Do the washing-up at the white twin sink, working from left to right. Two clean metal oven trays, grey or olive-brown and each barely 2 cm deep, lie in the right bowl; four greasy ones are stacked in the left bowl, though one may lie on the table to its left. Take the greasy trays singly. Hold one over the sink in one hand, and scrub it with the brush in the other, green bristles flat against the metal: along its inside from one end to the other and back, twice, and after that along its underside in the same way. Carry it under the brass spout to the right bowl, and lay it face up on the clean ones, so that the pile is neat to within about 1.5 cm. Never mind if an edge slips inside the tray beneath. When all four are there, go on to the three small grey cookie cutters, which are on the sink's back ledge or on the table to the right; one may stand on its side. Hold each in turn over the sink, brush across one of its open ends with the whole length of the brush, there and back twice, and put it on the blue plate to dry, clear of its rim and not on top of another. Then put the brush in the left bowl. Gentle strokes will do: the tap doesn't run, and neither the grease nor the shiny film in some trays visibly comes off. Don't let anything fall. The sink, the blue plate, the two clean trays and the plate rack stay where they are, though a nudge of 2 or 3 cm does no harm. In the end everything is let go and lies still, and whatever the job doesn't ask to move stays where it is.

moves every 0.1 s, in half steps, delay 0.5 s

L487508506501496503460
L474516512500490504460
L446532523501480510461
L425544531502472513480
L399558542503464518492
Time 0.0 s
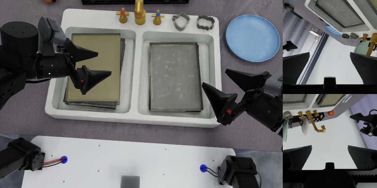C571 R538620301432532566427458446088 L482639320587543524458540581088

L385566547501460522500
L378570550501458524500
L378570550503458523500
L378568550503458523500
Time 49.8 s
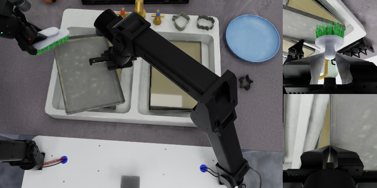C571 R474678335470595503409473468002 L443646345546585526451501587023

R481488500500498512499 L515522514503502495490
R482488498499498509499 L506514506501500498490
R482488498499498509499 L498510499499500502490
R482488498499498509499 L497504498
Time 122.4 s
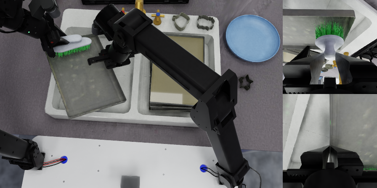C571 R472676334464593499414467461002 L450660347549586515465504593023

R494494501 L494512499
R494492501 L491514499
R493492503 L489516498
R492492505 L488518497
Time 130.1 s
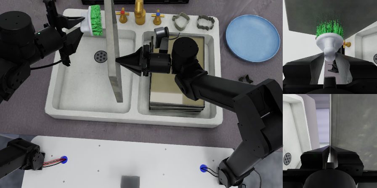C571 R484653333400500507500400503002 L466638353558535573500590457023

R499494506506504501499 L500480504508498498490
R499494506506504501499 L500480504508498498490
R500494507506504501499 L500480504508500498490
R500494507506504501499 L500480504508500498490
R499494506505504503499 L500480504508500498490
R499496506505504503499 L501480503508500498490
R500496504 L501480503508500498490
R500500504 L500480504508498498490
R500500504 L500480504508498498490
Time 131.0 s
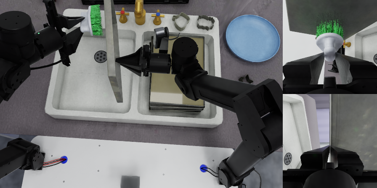C571 R484653333400500507500400502002 L466638353558535573500590457023

R500498504 L500480504508500498490
R500498504 L500480504508500498490
R500498504 L505480503508500498490
R500500504 L511480505508500498490
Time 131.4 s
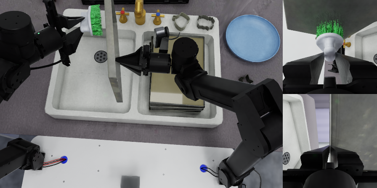C571 R484652333400499507501400500002 L466638353558535573500590457023

R500500504 L513480506508498498490
R500500504 L512478507508498498490
R501500503 L512476507508498498490
L512476507508498498490
L512478507508498498490
R500500504 L512478507509496496490
L515476507508498495490
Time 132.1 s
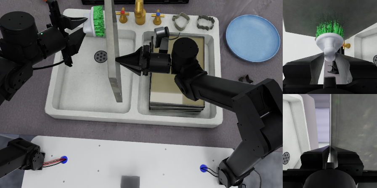C571 R484652333400499507501400500002 L468639353559535573499590457023

L518476504508500495490
R498500496 L522478502507504497490
R495500492 L500500500500500500490
R495500490 L500500500
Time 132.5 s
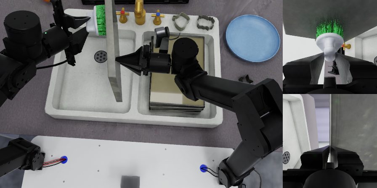C571 R485652333400499509501400500002 L470639354557535574499590457023

R495500490
R499500494 L504488500
R499500494 L504486500
R499500494 L512474465509504496490
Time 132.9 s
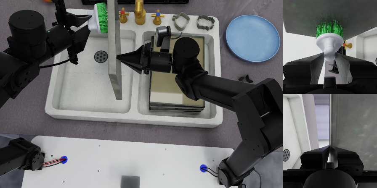C571 R485652335401499511501400500002 L470639355555536575500590457023

R499500494 L519460432513506494490
L522464368511508493490
L522476326509506494490
L517486316505504496490
L510490330
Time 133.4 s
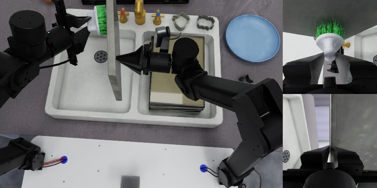C571 R485652334400499509501400500002 L470640353554537575499590456023

R500500504 L511488399501502494490
R500500504 L508486460502502492490
R500500504 L503482560504502493490
R501500506 L499482628504504493490
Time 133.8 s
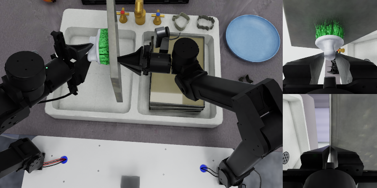C571 R485652333400498507502400500002 L474636323557532575498592462023

R500498504 L498478675508506495490
L503472687509512496490
L504468655509510494490
R499498494 L506470616510510492490
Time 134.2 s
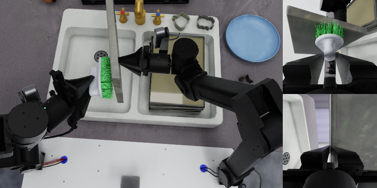C571 R484652333400499507501400500002 L475635315557532575498592462023

R498496492502494501499 L509476515509506494490
R498496492502494501499 L511480436508504495490
R500498493 L515480357505504496490
R500498496 L518486318503504495490
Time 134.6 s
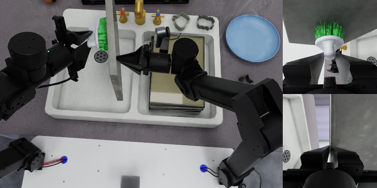C571 R485653334401499511501400501002 L471638350555535575499591458023

L516488313503504495490
L512490327503504495490
L512488397503504495490
R500500504 L509486459502504492490
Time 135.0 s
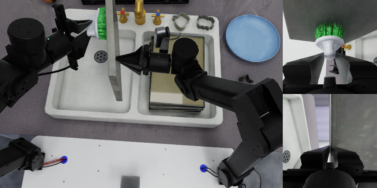C571 R485652334400499509501400500002 L472637343556534576499592460023

R500498504 L503484560502502492490
R501500506 L499482631503504495490
L498478679508506495490
L499472692510512495490
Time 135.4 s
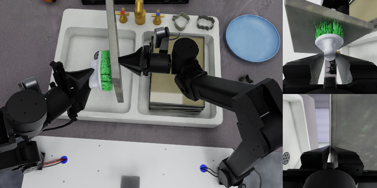C571 R484652332400499507501400500002 L475635311559531575497593463023

L502466649511512493490
R499498494 L507462600513512494490
R499498494 L486466538510508495490
R497500493 L464476501509504494490
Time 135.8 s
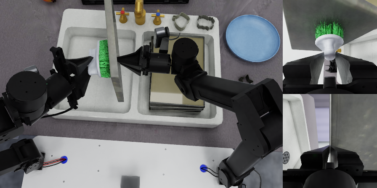C571 R485652333400499509501400500002 L472638333555535576498591459023

R499506502500502493499 L460486489511506509490
R503510514498508487499 L467498496514508523490
R506516520496514479499 L466506498519514538490
R508520521498516473499 L460504497522518544490
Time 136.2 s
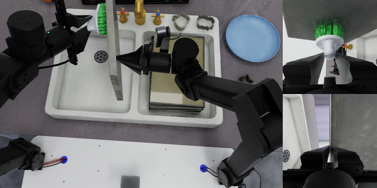C571 R485652334400499510501400500002 L470637355558534574499591459023

R513530517497516463499 L449506492526526553490
R518536513497514456499 L443512486526532561490
R528540508497512444499 L434516481525538567490
R534540502497510437499 L431518479525540570490
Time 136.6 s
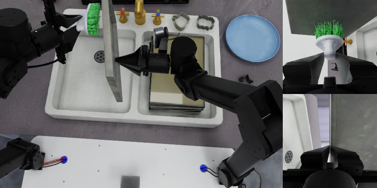C571 R484654334401506511494400502002 L463639354558537573487592463023

R540536496495508431499 L426520478523544570490
R544534494496506427499 L425522480519546568490
R549534493495502424499 L420520481518548570490
R555536491493502423499 L419520483518548570490
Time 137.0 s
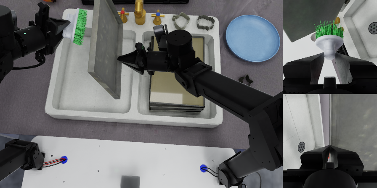C571 R485660337407532519468405506002 L452643351555550567451584478023

R559538487489500425499 L422518482518550567490
R563534485490498428499 L423518483516548566490
R559524484493496439499 L432512484514546558490
R555518482495494447499 L443508486512542550490
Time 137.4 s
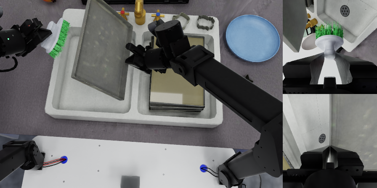C571 R488665337431569522431428508002 L437649347547566559418558501023

R546510486496494457499 L455504489509534539490
R542506488497496463499 L463502491508530533490
R530504493496498476499 L479496496506518520490
R519502495496500488499 L493494500505510510490
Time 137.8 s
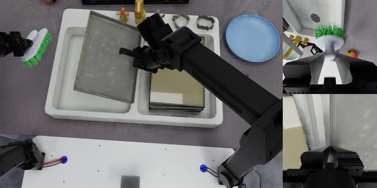C571 R496673336466592518407464509002 L423654343536578552407523529023

R511502497 L500492504505504503490
R510502499 L500490504
R510502499 L500490504
R510502499 L500492504
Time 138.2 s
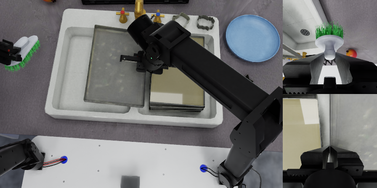C571 R501675334486598516401485505002 L416656340529583548411505545023

R510502499 L501492506
R510502499 L501492506
R508500498 L500492504
R506500499 L500492504
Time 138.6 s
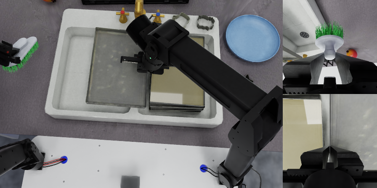C571 R501675333487598515401486504002 L416656340529583548412504547023

L500492504
L501492506
L501492506
L500492504
L500492504
L500492504
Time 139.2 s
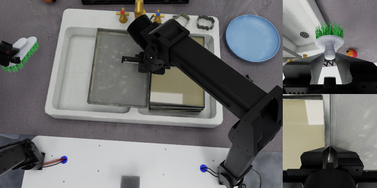C571 R502676333488598514401487505002 L416656340529583548412503547023

L501492506
L501492506
L500492504
L501492503
L501494503
L501494503
L501494503
L501494503
L502496501
R507500507503500499499 L501496503
R515500514 L501496503
R533502530505500496499 L501496503
R549502539504500493499 L501496503
R571504541505500491499 L501496503
R583506537504498493499 L502496501
R597506517503496495499 L502498501
R601502503502494497499
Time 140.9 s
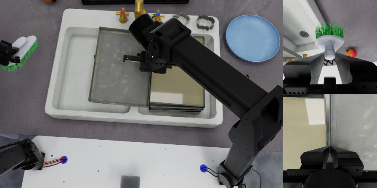C571 R505676336489598515401488506002 L416655340528583549412503547023

R600502486501494498499
R597506480500492500499
R583508476500492500499
R571510480500492500499
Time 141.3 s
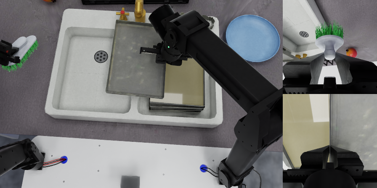C571 R521677342494598517401492508002 L416655340528583549412503547023

R545512488501492498499
R526514495502492497499
R511510502504494498499
R504508505504494498499
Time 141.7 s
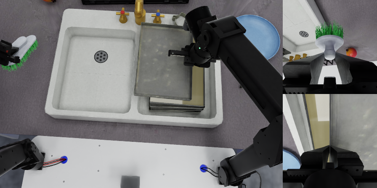C571 R541678339496598517400495508002 L416655340528582549412502547023

R498504499500498500499
R495504492496500502499
R497504493
R496504495
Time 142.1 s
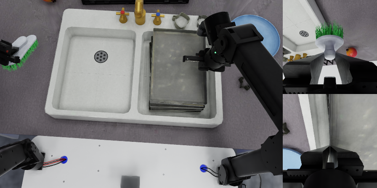C571 R549680337498598518400498504002 L416655340529582549412502547023

R495502497
R495502497
R495504497
R495504497
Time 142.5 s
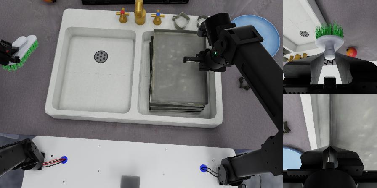C571 R549681337499598518400498504002 L416655340529582549412502547023

R495502497
R495502497
R495504497
R495504497
R495502497
R495502497
R495504497
R495504497
R495502497
R495502497
R495504497
R495504497
R495502497
R495502497
R495504497
R495502497
R495502497
R495504497
R495504497
R495502497498500503525
R495500497498500503525
R498500496499500502518
R501500494
R502492492
R504486493
R506474501
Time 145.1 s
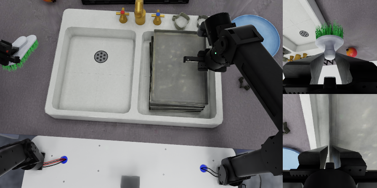C571 R548680338497598518400496504024 L416655340529582549412502547023

R509466508497496498500
R511472535499492497500
R513482555499488497500
R515500587502482497500
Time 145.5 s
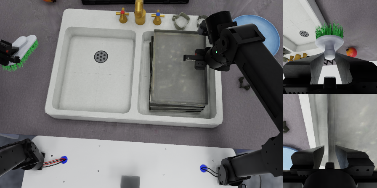C571 R548677338497598520400496505026 L416655340529582549412502547023

R516512604504480498500
R516520615507478497500
R515520622508478498500
R511526608508478498500
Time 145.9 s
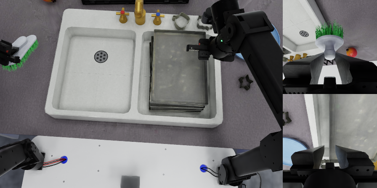C571 R550670346497597523400496502026 L416655340529582549412502547023

R511536593506480499500
R504544566503484499500
R500548547502486501500
R497544524499490502500
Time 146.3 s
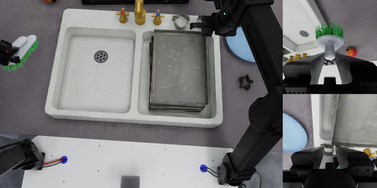C571 R553670368495596529400497492026 L416655340529582549412502547023

R495536511499492502500
R497528498496496500500
R502522492494500499500
R501518491494502499500
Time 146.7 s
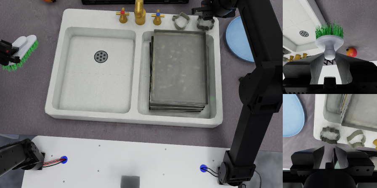C571 R555676382493594533401498483026 L416655340529582549412502547023

R501518491494500499500
R502518492494500499500
R502518492
R500516493
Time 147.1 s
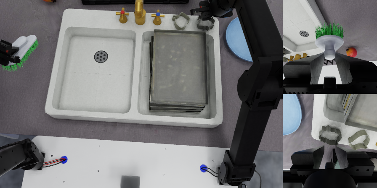C571 R554678384491594534402498481026 L416655340529582549412502547023

R500516493
R501516494
R501516494
R501516494
R501516494
R501516494
R501518494
R501518494
R501518494
R500518493
R500518493
R501514494
R501512494
R501512494
R500512496
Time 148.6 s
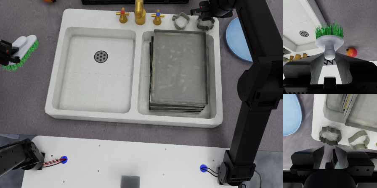C571 R555679384492594533402498481026 L416655340529582549412502547023

R500512496
R500512496
R500512496
R500510496
R500510496
R500508496
R502508497
R502508497
R499508497
R499508497498500499540
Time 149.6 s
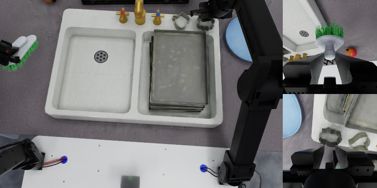C571 R555680383492594532402498481026 L416655340529582549412502547023

R499508497498500499540
R502512497498500499540
R502514497500500500526
R502520497500500500514
R500522500
R501522503
R500522504
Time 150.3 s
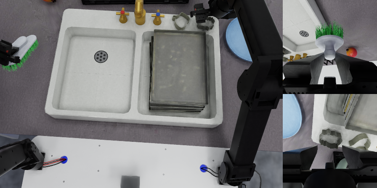C571 R555681383492595532402498482072 L416655340529582549412502547023

R501516506504498500500
R501512506
R500508500
R498502496498500499500
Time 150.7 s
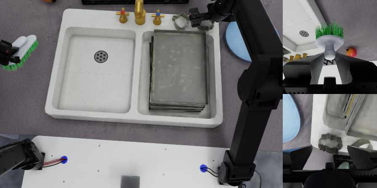C571 R555686382492595531402498482085 L416655340529582549412502547023

R499502494
R499500494
R498504496
R498504496
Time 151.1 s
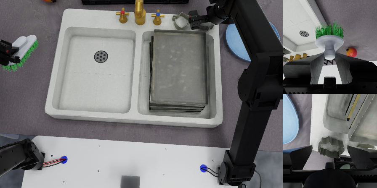C571 R555688383492594532402498482085 L416655340529582549412502547023

R498504496
R498504496
R499504497
R498504496
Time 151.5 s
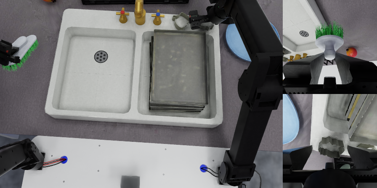C571 R555688383492595532402498482085 L416655340529582549412502547023

R499502497
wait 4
R498504499500500500460 L511500497497498493490
R498504499500500500460 L519500495494496487490
R500502500500500500460 L542500488487492471490
R499500502500500500460 L562500484481488458490
R499500502500500500460 L582498477475484445490
R499500502500500500460 L591500474470482437490
R498490499502498501490 L597498472470480435490
R497478498 L597494472470480435490
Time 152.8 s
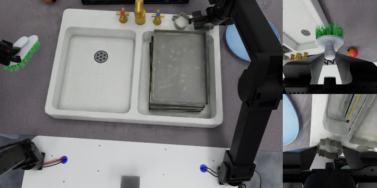C571 R555688382493595531402498482060 L419655340533581548411510545023

R493450493502496504490 L595492476471480433490
R489426491506496506490 L594490478471480433490
R475412475513490513490 L594488480471480433490
R464412459516484519490 L593486482473478434490
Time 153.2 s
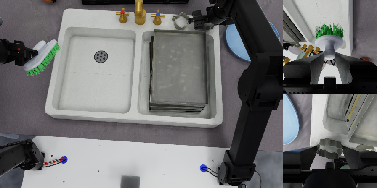C571 R555688382493595531402498482060 L435654335557572539418548531023

R442418438526474530490 L591484485473478434490
R427426427535466538490 L590480487473478434490
R410430417545460549490 L591478490471478433490
R403430413552456553490 L587476492473476434490
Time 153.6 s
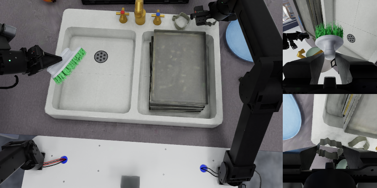C571 R554677380489593534402496480060 L453654330578551536442581510023

R399432408554456554490 L583470495474472435490
R400432406554456554490 L579466494476472436490
R401434404554456554490 L570462493481470446490
R404434401553456556490 L562460491486470458490
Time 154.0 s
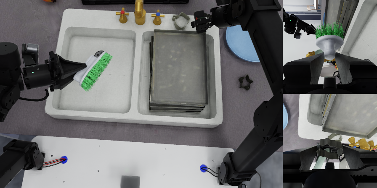C571 R543663363463581546410480462060 L471654325589525537478597488023

R412438406549460551490 L545462495489470477490
R424438413546462547490 L533470497490472489490
R447448437535472535490 L520478503495478497490
R464456452526480526490 L511492505494482501490
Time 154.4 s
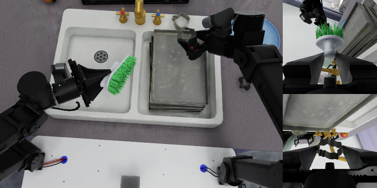C571 R527654342428547551433469433060 L488652320589503546512595471023

R485472479515492514490 L504494505499488502490
R496488495507500504490 L501488503503494499490
R502494501 L498490503
L497490505
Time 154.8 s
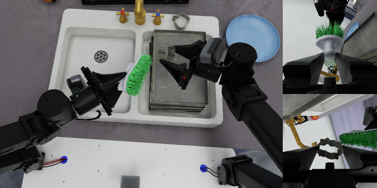C571 R514647325409512539459473413060 L496647318582498557525591468023

R501496498 L497490505
R501496498 L497492505
R501496498 L497492505
R501496498 L497492505
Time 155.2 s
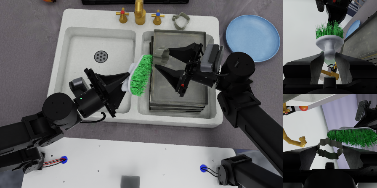C571 R513645323407506537463475411060 L497647317580499560525591468023

R501496498 L497492505
R501496498 L497492505
L497492505
L497494505
L498496503
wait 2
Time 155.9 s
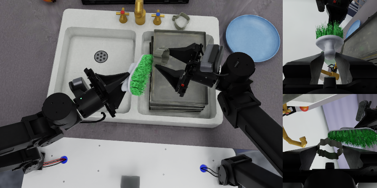C571 R513644323407506537463475411060 L496647317580499560525591468023

hold
hold
L504496500
L508494498
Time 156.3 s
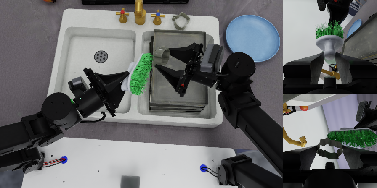C571 R513644323407505537463476410060 L496646318580498560525592469023

L512494496
L512496496
L512496496
L512496496
L515496495
L517496492
L519494488501506498490
